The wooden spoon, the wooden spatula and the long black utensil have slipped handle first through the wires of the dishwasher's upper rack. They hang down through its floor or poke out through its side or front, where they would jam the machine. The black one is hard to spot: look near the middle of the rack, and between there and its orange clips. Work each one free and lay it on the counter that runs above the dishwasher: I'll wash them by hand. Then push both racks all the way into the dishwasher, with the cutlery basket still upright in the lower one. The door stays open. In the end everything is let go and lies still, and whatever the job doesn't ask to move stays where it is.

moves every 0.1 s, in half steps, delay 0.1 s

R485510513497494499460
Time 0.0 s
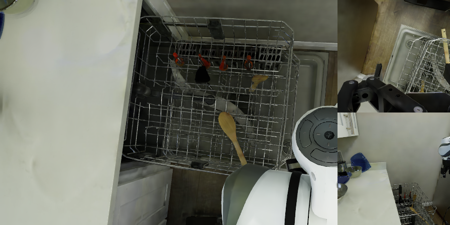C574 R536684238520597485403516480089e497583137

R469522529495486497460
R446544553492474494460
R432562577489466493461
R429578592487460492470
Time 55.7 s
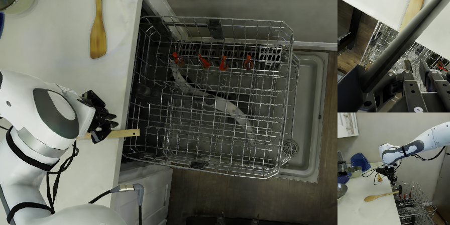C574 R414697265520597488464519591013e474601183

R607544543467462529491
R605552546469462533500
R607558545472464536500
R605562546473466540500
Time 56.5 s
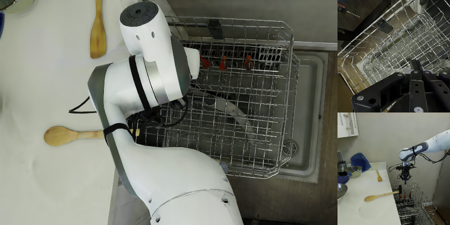C574 R451711276493593465428520566000e492606193

R605566552496476554500
R606566550501478554500
R606568548507480554500
R607570545513480555500
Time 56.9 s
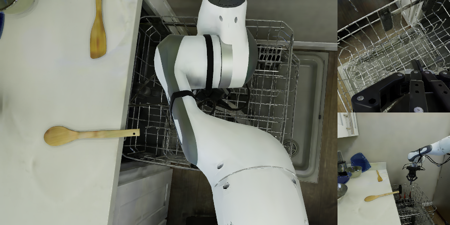C574 R469720281474588461417500556000e504611198

R607572543519482553500
R607574543523484551500
R606576541529486550500
R607578539532488548500
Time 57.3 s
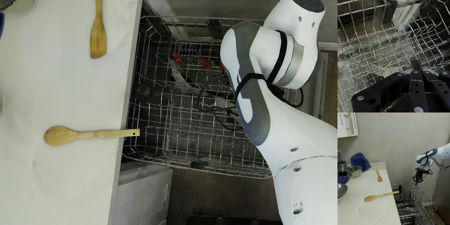C574 R488729284454582465416474548000e517618200

R605582533536490545500
R606584529539490542500
R603586526542492539500
R602588524545492536500
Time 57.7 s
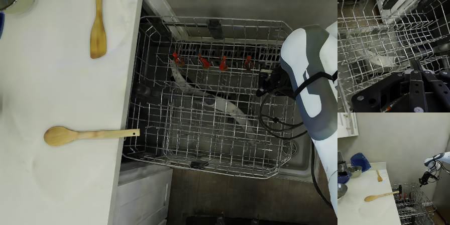C574 R505740285438575476423448536000e531627200

R599590519548494533500
R597592515552494530500
R590596511554494525500
R587598508555494520500
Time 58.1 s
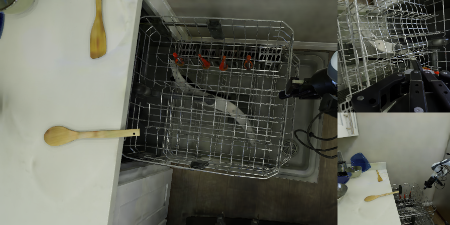C574 R521751284427568490432429518000e544636196

R575602503556494516500
R568604501557494513500
R550604499555492507500
R539604498554490506500
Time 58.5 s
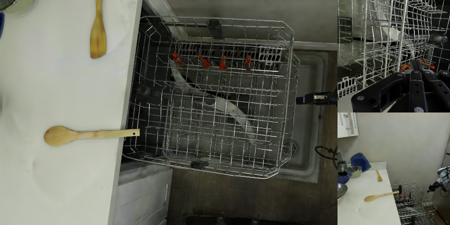C574 R532763282422563504437422498000e553645192

R519598500547490502500
R503590501544488498500
R489580504537488497500
R478572505532486494500
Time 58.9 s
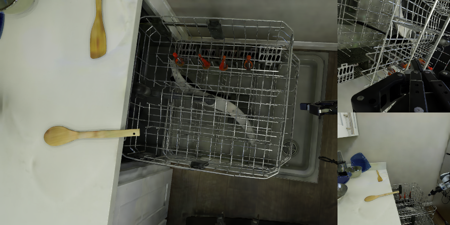C574 R536776280421559516439425473000e559655187

R475562502523488495500
R475554500519488494500
R485540499511492494500
R492532496507494496500
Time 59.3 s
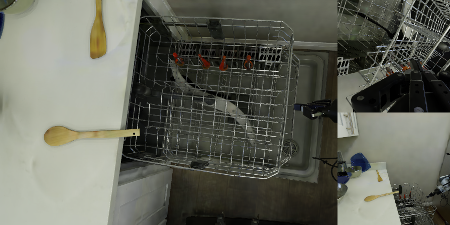C574 R532782280420557519440430461000e560660187

R499526496503496495500
R501524496
R501522496
R500522494
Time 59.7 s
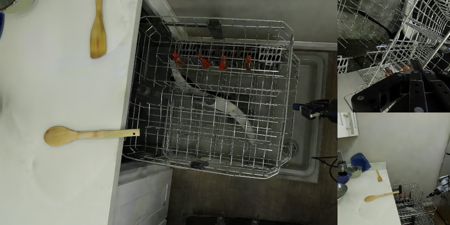C574 R532783281421558519440431459000e560660187

R501520496
R499516498
R500510500
R503504501
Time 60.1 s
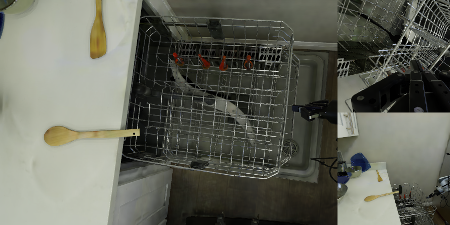C574 R532786280421559518440432458000e560661187

R503500503
R506498504
R505498503
R503498503
hold
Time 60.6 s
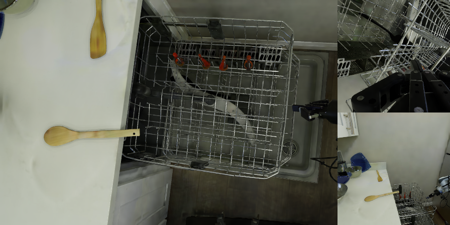C574 R532786280422559519439433458000e560662187

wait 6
R480498498
R463496497
R451498499
R449500500
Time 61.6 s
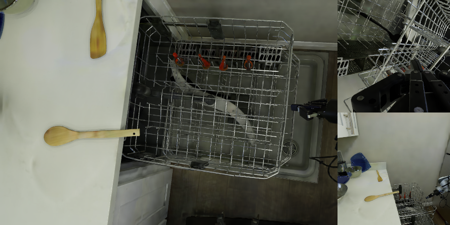C574 R530786280421558519440432458000e560662187

R446502501
R442502502
R416498506
R389492509
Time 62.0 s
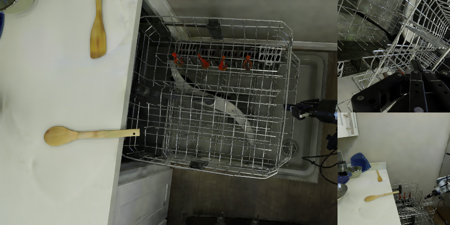C574 R524787281421559518440433457000e559662188

R359486514
R335482518
R321478518497502503500
R316476517495504504500
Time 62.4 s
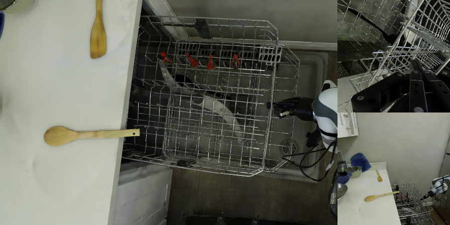C574 R509789283422560518439434456000e556662192

R318476517495504504500
R323476517495506504500
R328476516495506504500
R330476515495506504500
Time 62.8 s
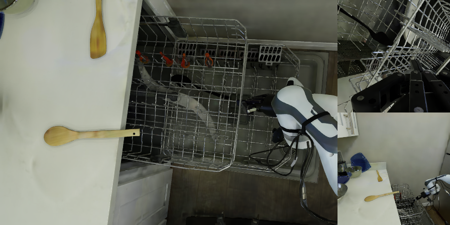C574 R487789286422559518440434455000e550662197

R332476514495504504500
R330476515495504504500
R328476516495504504500
R328476516495504504500
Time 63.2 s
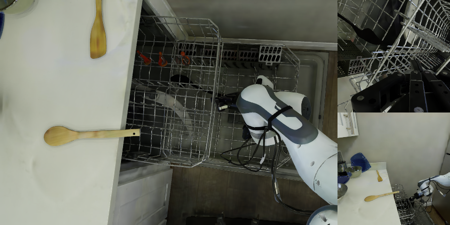C574 R462789290422560519439434456000e541665204

R327476516495504504500
R325476517493504504500
R323476517493504504500
R323476519496502506500
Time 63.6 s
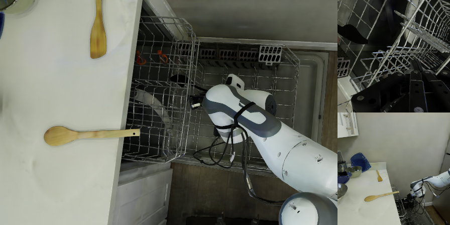C574 R439789292422560519439434456000e530669210

R330476519496502506500
R338476519496504506500
R354476518495504504500
R369476517495504504500e401504519
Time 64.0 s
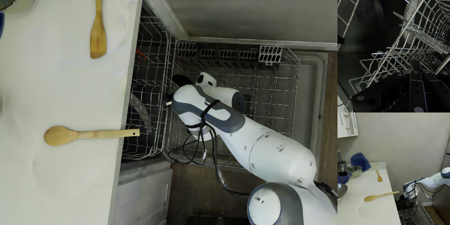C574 R417789295422560518439434456000e517673215

R387478515495504504500
R402478517495504504500
R421478515497504503500
R435478513497504503500
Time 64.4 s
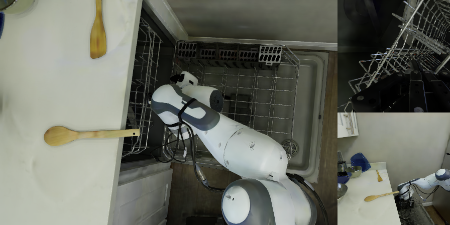C574 R403788296422559518440434456000e506676217

R455478510497504503500
R467478509497506503500e472486503
R477478507495506504500e478484503
R481478506
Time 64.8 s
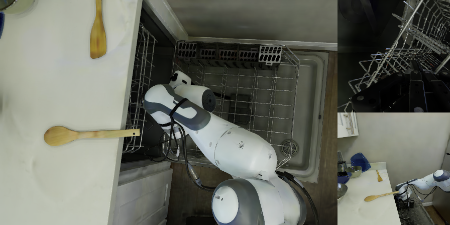C574 R398788297421559518440433457000e501677217

R483478507
R485478507
R485478507
R489478506
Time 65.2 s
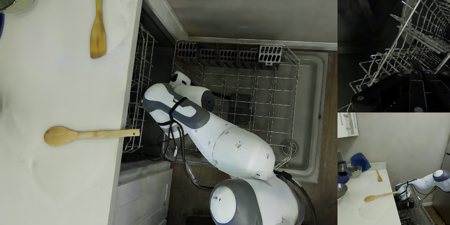C574 R397788297421559519440432459000e500677217

R493480504
R497480503
R498484501
R497486499
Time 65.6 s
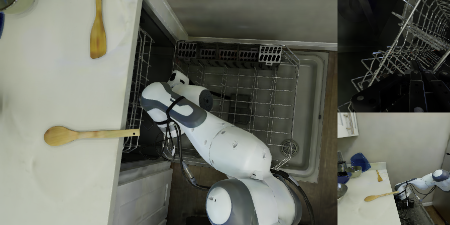C574 R396788298422559519439432459000e499676218

R495488497
R495488497
R495488497
R495488497
R495488497
R495488497
R495488497
R495488497
R495488497
R495488497
R493490498
R493490498
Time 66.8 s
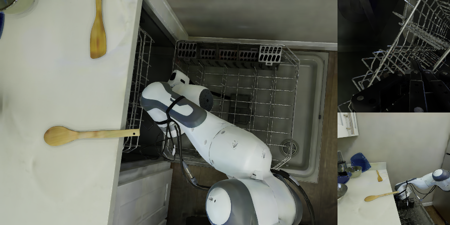C574 R397787298422559519439433458000e499675218

R493490498
R519490494
R548490491
R584498487499502498500
R613510485498504492500
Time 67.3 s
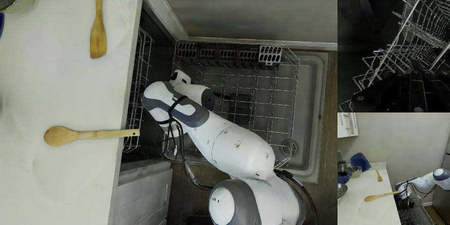C574 R399785298421558519440432459000e502673218

R634550480495510478500
R652602470490516463500
R650638468487522452500
R643652473482526445500
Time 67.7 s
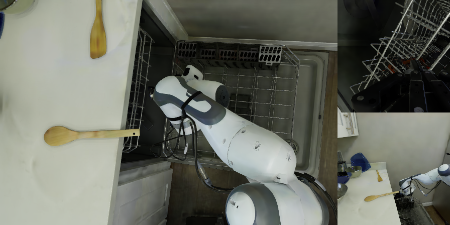C574 R411779299423561521437433462000e509665217

R634652480483530440500
R631646489484530438500
R627634495486530437500
R626626499487528441500
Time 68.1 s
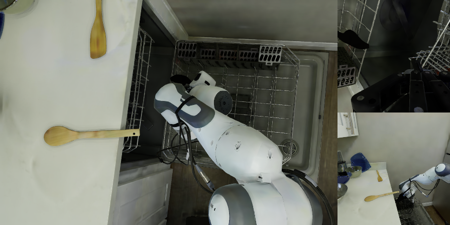C574 R425792297440577522420445476000e502660218

R622616507490526444500
R616610509494524449500
R607604507496520455500
R598600504495518459500
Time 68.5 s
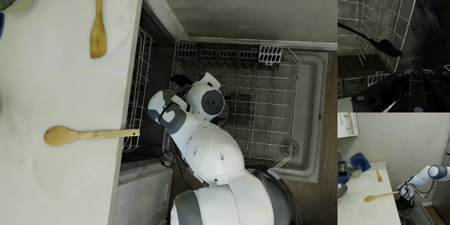C574 R436800297460589522408461490000e486657218

R589592503497512465500
R580586501498510469500
R568576501501504477500
R559572500502500480500
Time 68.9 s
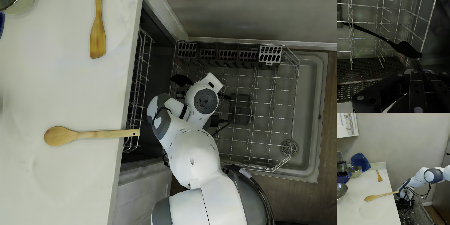C574 R442805298472594521404471499000e477658216

R554570497503498484500
R552568498501498485500
R549568497501498485500
R549568497503498484500
